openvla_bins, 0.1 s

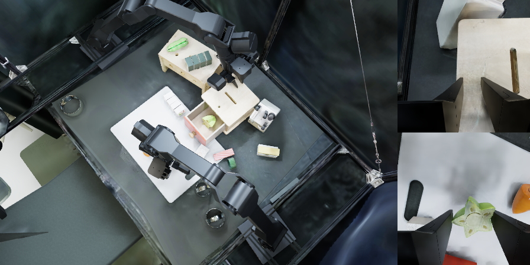R -101 88 1016, 0 27 96, -89 -45 12, 42. L 139 -174 1023, 38 57 73, -74 66 -13, 21. Camera 1061, 0 -27 -96

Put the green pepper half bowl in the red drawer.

137 117 122 130 131 135 101 128 128 128 128 128 128 65
